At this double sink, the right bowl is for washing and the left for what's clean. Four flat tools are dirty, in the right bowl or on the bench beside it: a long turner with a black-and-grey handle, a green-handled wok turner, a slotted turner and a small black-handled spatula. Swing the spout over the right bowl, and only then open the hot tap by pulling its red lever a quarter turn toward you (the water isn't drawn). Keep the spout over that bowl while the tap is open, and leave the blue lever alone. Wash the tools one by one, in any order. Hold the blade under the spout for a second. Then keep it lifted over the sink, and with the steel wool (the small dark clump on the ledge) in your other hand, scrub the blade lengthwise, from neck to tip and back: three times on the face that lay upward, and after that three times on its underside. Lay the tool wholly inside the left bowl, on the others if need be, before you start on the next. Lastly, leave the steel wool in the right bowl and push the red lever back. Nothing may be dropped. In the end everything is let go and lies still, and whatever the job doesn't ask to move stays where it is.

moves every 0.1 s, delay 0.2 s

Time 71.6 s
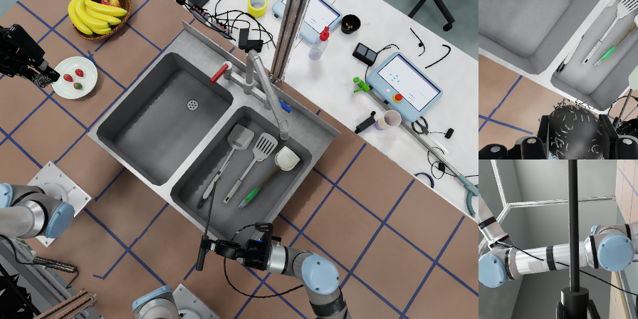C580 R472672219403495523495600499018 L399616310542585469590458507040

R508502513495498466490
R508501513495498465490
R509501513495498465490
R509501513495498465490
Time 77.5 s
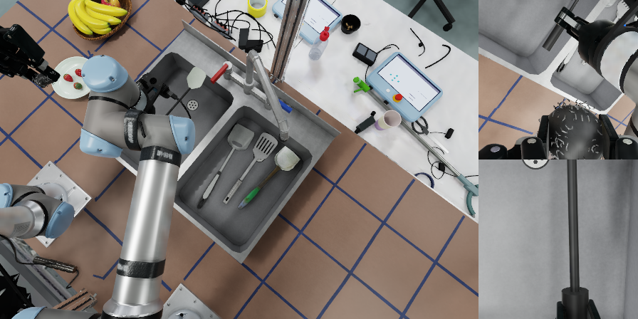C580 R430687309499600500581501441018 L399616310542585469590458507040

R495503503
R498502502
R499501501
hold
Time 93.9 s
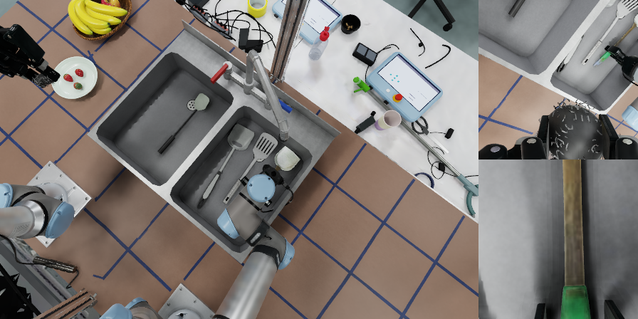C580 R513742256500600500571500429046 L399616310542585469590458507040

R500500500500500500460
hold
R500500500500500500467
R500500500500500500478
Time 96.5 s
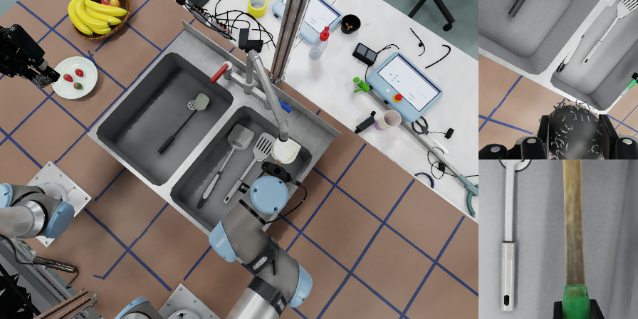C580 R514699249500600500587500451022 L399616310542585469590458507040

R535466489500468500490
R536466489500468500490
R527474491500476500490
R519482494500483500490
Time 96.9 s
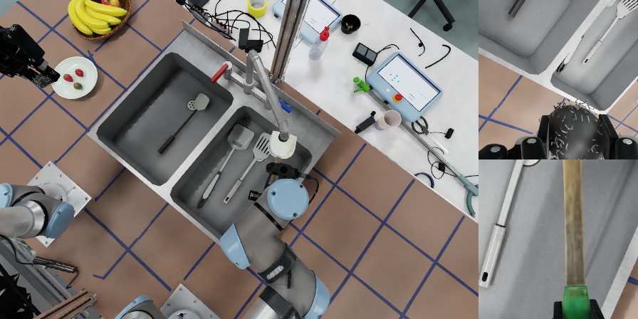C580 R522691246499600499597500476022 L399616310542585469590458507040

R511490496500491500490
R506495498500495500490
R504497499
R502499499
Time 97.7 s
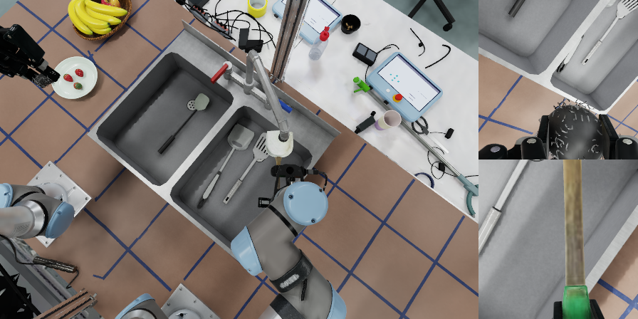C580 R528686245499600499600501494022 L399616310542585469590458507040

L503501500
L513504502498500502490
L529509504497500505490
L551516506495500509490
L573524504494499513490
L596534499494499516490
L617545488495498518490
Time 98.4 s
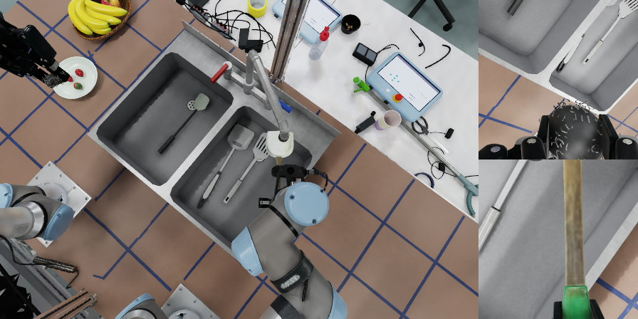C580 R528686244499600499600500494022 L405618311539586467592461508040

L596538487496498514490
L608546475497498515490
L616555460498497516490
L594545465499498513490
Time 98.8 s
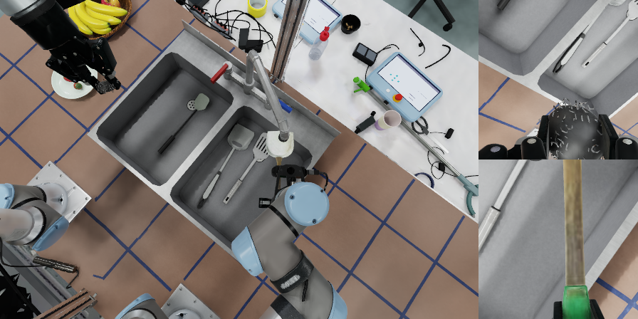C580 R528686244499600499600500494022 L428627310528589463596474511040

L603555450500498514490
L606561436501497514490
L584550446501498511490
L586555436502498511490
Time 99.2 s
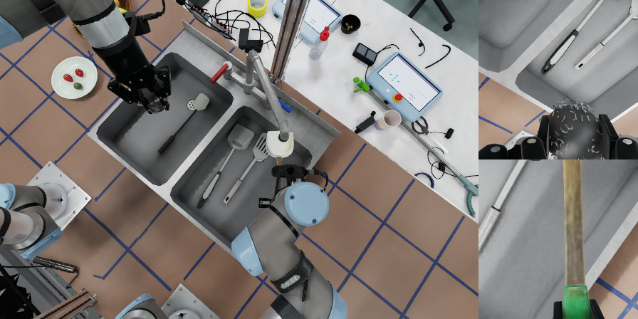C580 R528686244499600499600500494022 L453638301518591463598486513040

L580555432503498510490
L573553432503498509490
L558544442503498507490
L539531459502498504490
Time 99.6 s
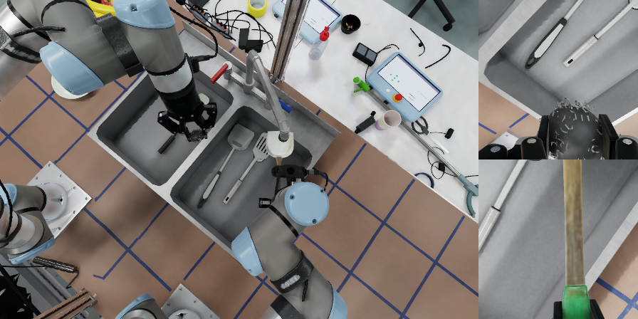C580 R528686244499600499600500494022 L476653284509593465599496515040

L523519475
L512510486
L506505493
L503503497
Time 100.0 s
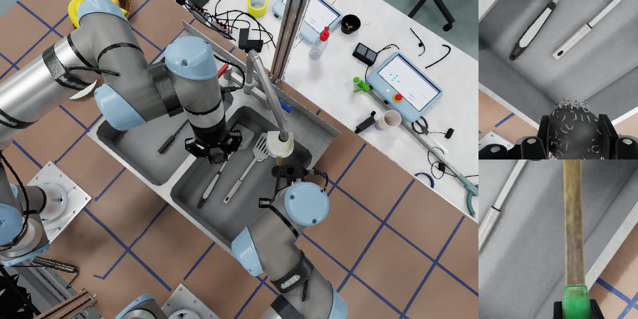C580 R528686244499600499600500494022 L484660275506594466599500516040

L502502499
hold
hold
hold
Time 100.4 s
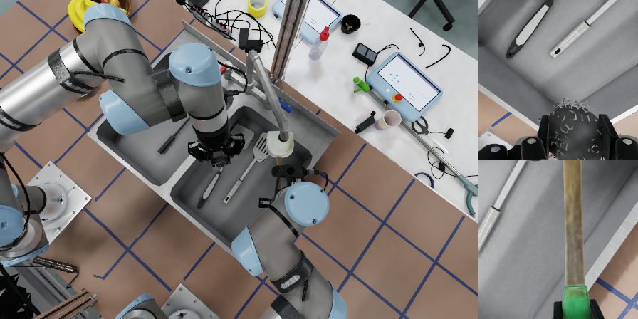C580 R528686244500600499600500494022 L486661273506594466599499516040

hold
hold
hold
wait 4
R477490494500496500490
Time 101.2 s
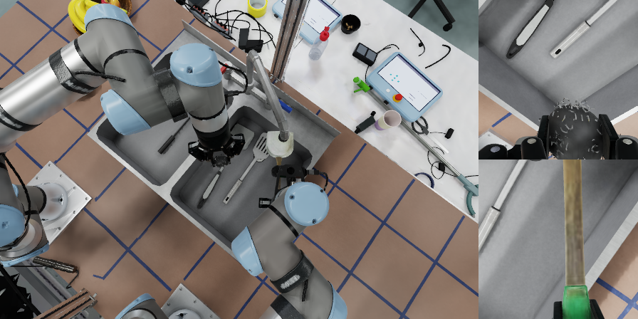C580 R528686244500600499600500494022 L486661274506594466599500516040

R428472477500488500490
R382459457500479500490
R392463459500481500490
R397469457500481500490
R431481468500487500490
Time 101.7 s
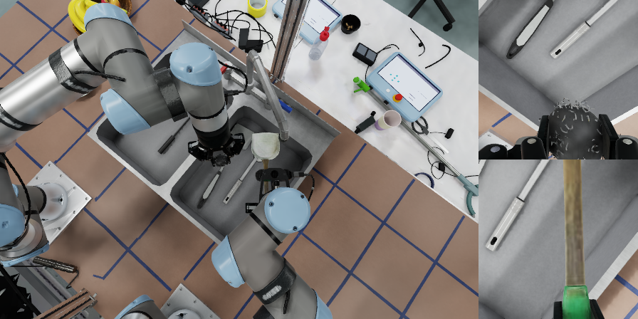C580 R514681241500600500600500502022 L486661274506594466599500516040

R457490479500492500490
R476495487500496500490
R489498493
R495499497
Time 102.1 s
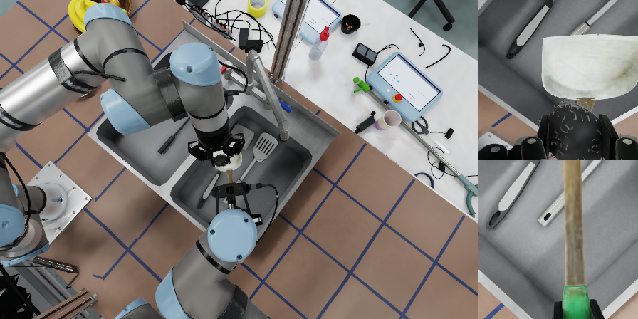C580 R495675233500600500599500514022 L486661274506594466599500516040

R498500498
hold
hold
hold
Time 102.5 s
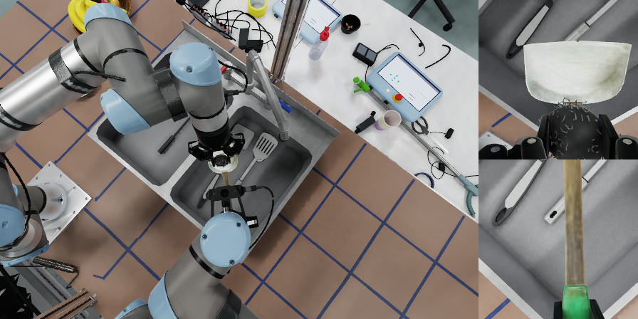C580 R493674231500600500599500515022 L486661274506594466599500516040

L500505496
L501510493
L502515491500501501490
L502518489
L502520488
L502521488
L502521488500501500490
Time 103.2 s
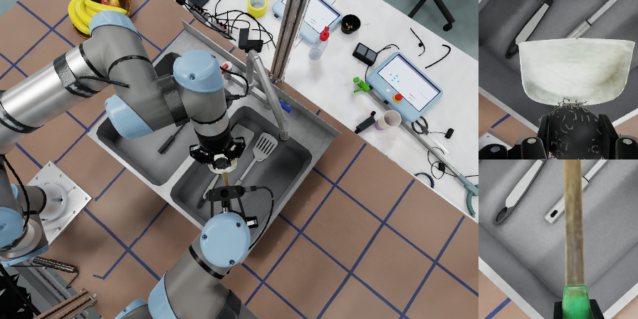C580 R493674231500600500599500515022 L486665271505594466599500516040

L502519489
L502518492497501499490
L501518495495501499490
L500515502494501499490
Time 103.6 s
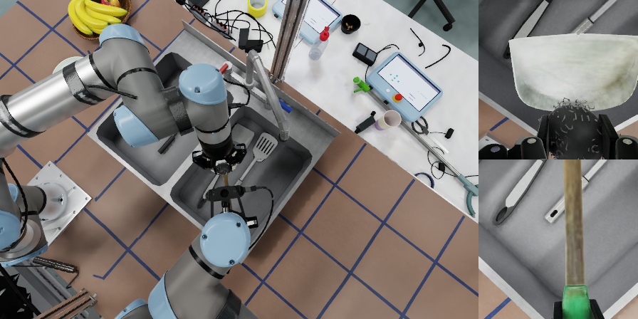C580 R493674231500600500599500515022 L487669269505594466599500515040

L498512509495500499490
L497507516497500499490
L497503520
L497499523
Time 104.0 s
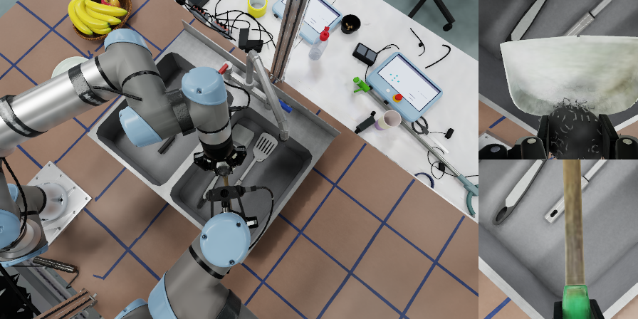C580 R493674231500600500599500515022 L487672269505593462599500514040

L496496524
L497495525499500500490
L496494525
L496494525
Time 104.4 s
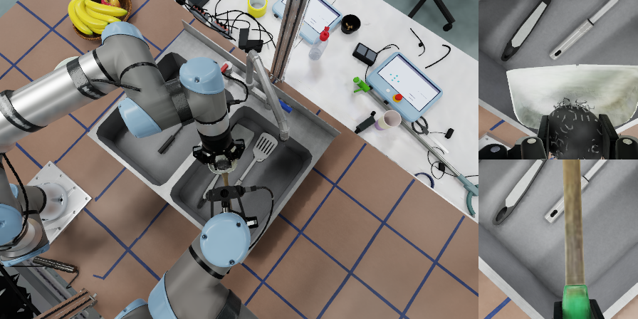C580 R493674231500600500599500515022 L486672274506592461599500514040

L497494524
L497496524
L497498525499500500490
L496499526
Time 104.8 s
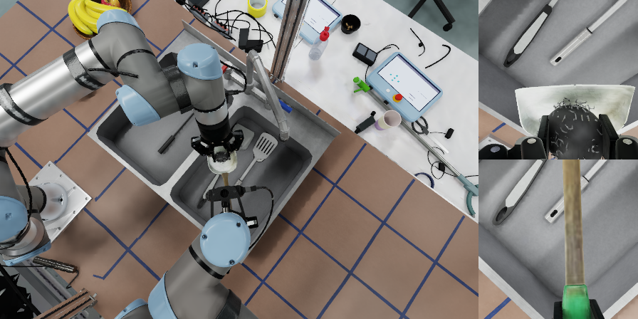C580 R493674231500600500599500515022 L485670279506592461599500514040

L496500524
L498501512
L500502500498500500490
L502503490
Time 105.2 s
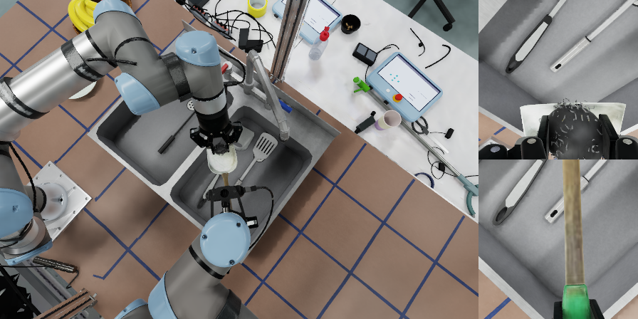C580 R493674231500600500599500515022 L484670285506592460599500514040

L502503486
L503505482
L503506480
L503506478
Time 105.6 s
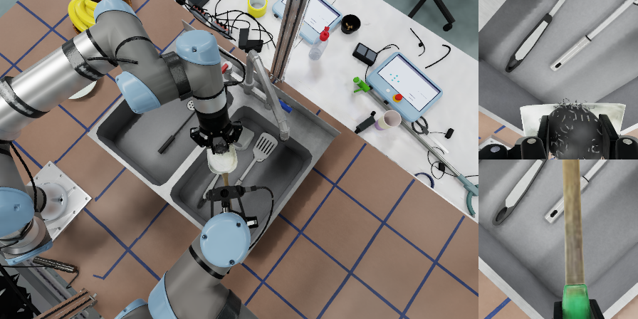C580 R493674231500600500599500515022 L485670283506591459599500514040

L503507477
L503508477
L503508477
L503509477499500500490
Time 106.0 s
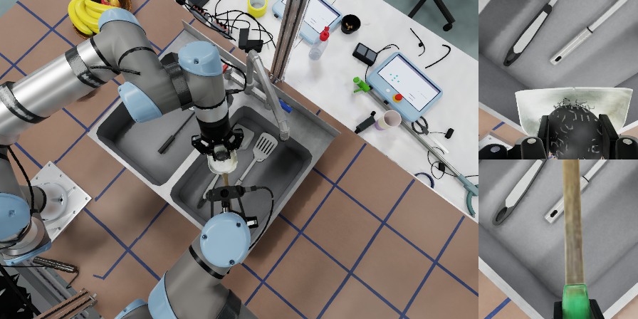C580 R493674231500600500599500515022 L485672278506591459599500514040

L504509477
L504505478
L503502478
L502502489
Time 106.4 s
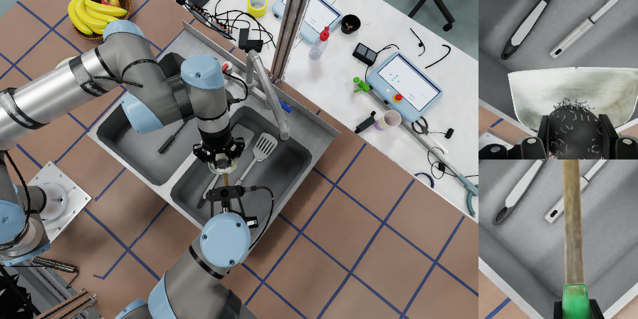C580 R493674231500600500599500515022 L486674272506591458599500514040

L500504498499500500490
L498502509
L497500516
L496498521
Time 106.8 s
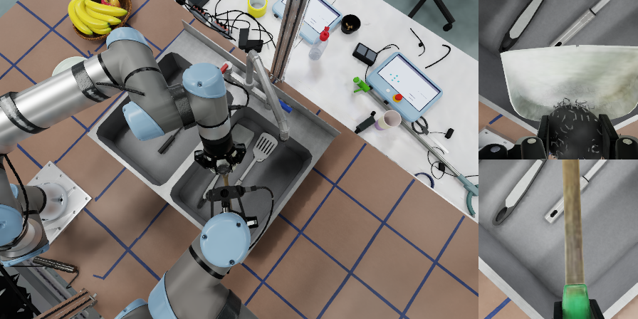C580 R493674231500600500599500515022 L487675269506591458599500514040

L496496524
L497496525499500500490
L497495525
L497495525
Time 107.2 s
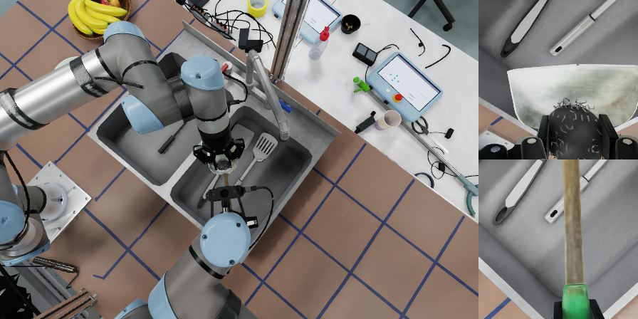C580 R493674231500600500599500515022 L486674273506590458599500514040

L497495524
L496497524499500500490
L496499525
L496501526
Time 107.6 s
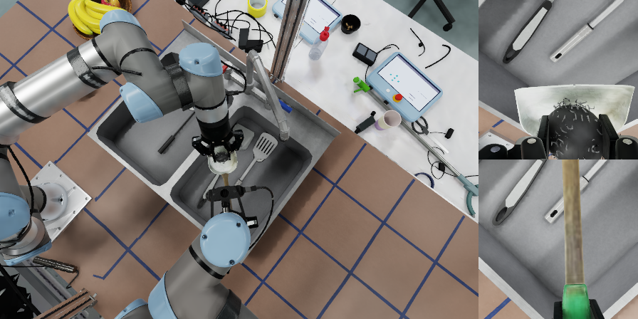C580 R493674231500600500599500515022 L485672279506590457599500514040

L497501523
L498502512499500500490
L500502500
L502502490498500500490
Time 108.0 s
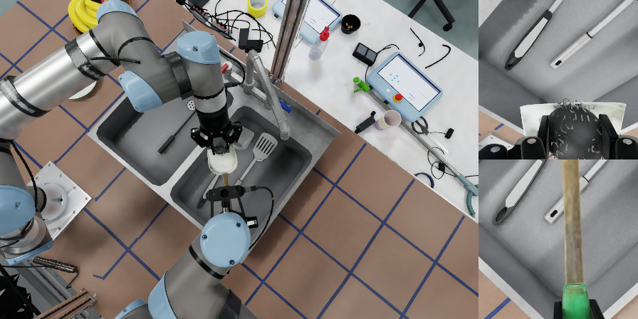C580 R493674231500600500599500515022 L484672285506590457599500514040

L502502486
L503504482
L503504480
L503505478
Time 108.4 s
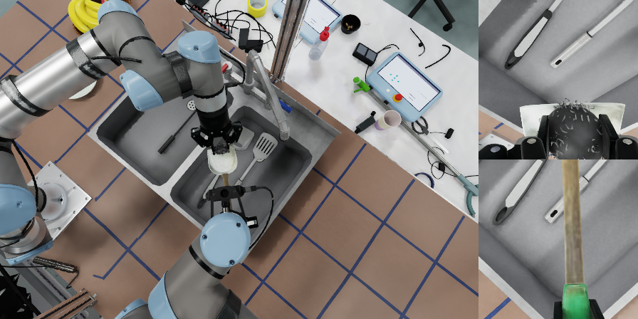C580 R493674231500600500599500515022 L485673283506589455599500514040

L503506477
L503507477
L503508477
L504508477
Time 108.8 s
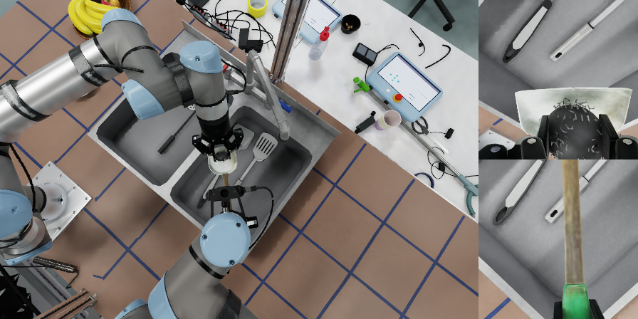C580 R493674231500600500599500515022 L485674278506589455599500514040

L504508477499500500490
L503504477
L503501478
L501502488
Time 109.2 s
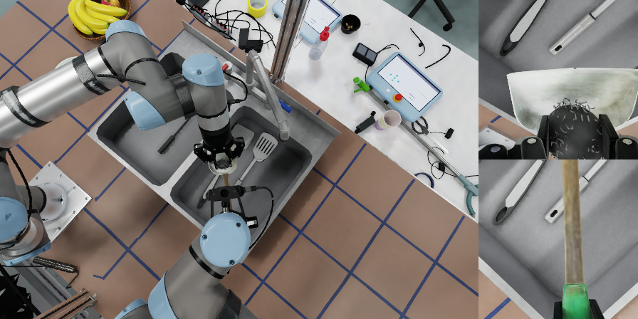C580 R493674231500600500599500515022 L486676273506589455599500514040

L500504498499500500490
L499502508
L498500516
L497499521
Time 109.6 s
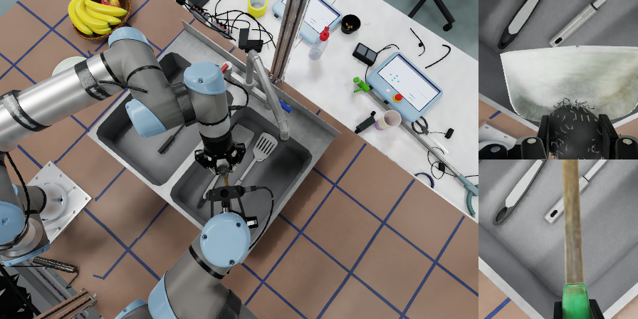C580 R493674231500600500599500515022 L487676269506589454599500514040

L497497524499500500490
L496497525
L496496526
L496496526
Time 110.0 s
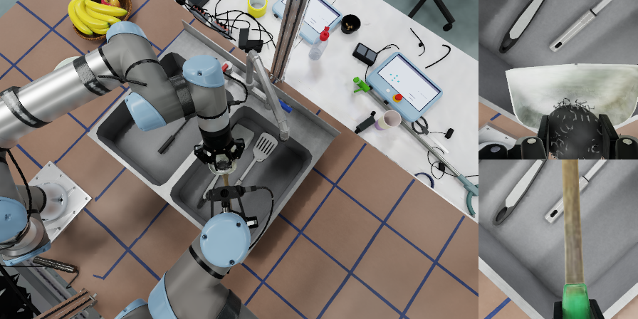C580 R493674231500600500599500515022 L486676274507588454599500514040

L496496524499500500490
L496498525
L496500525
L496502526
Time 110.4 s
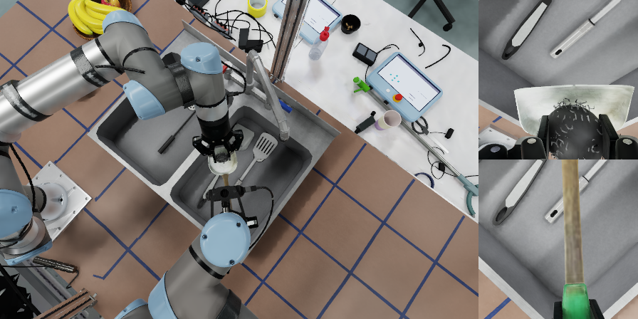C580 R493674231500600500599500515022 L485674279507588453599500514040

L497503523
L498502512499500500490
L500502500
L502501490498500500490
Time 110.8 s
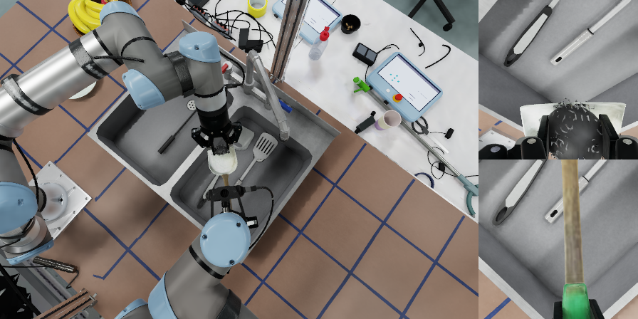C580 R493674231500600500599500515022 L484674284507588453599500514040

L503501486
L503503482
L503504480
L503505478
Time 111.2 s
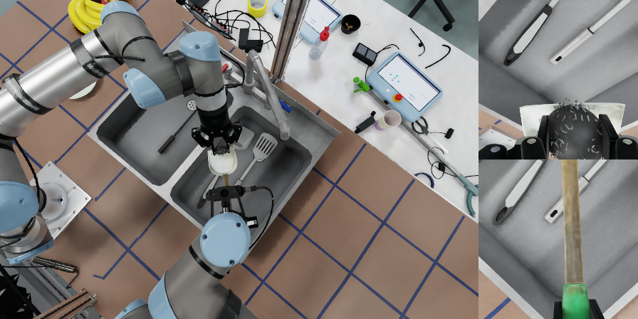C580 R493674231500600500599500515022 L485675283507587452599500514040

L503506477
L503506476
L503506476
L504506476499500500490
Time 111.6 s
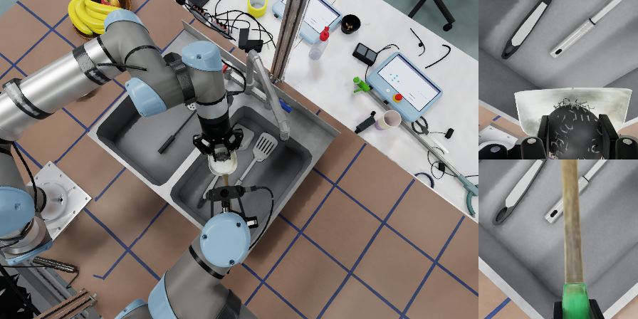C580 R493674231500600500599500515022 L485676278507587451599500514040

L504506476
L504503477
L503500478
L502494485
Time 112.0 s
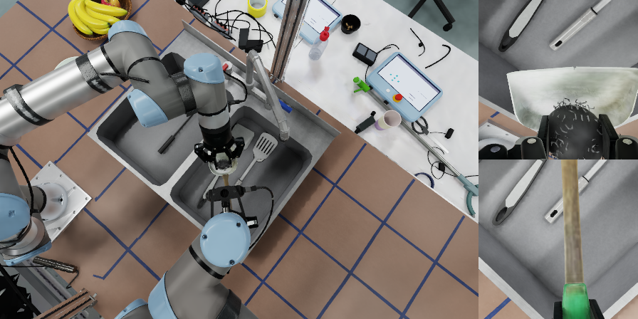C580 R493674231500600500599500515022 L486677272507587451599500514040

L501488491
R499500500499500505490 L498483496500499496490
R499499500499501510490 L496479499500497492490
R499499500498501515490 L494477501501496488490
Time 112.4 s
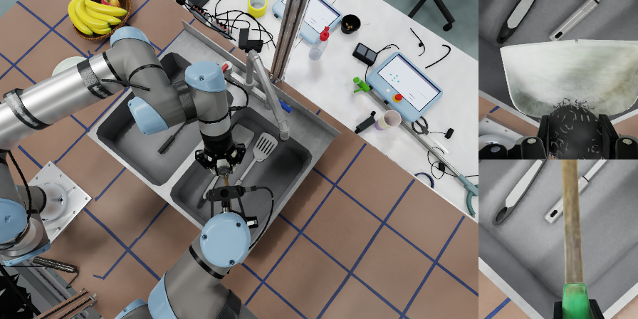C580 R493674231500600500599500515022 L487677268507587451599500514040

R499499500499501514490 L494482502501496489490
R499500500498501518490 L491482502502496486490
R498500500498502521490 L489483501502496484490
R498500500498502520490 L489485501502496484490
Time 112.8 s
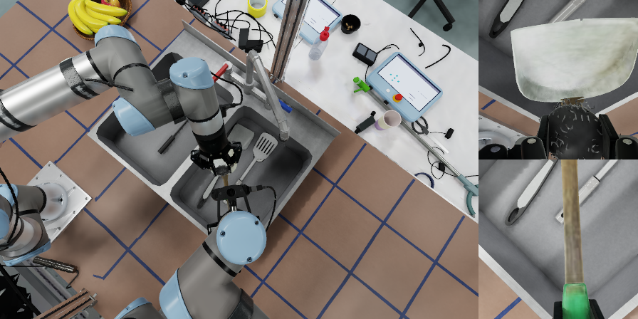C580 R493674231489599499598511515022 L485671268516586451598491517040

R498499500498502523490 L487485500502496482490
R498499500498502525490 L486485500503496481490
R499499500498502522490 L487487500503497483490
R498498500498502525490 L485488499503497482490
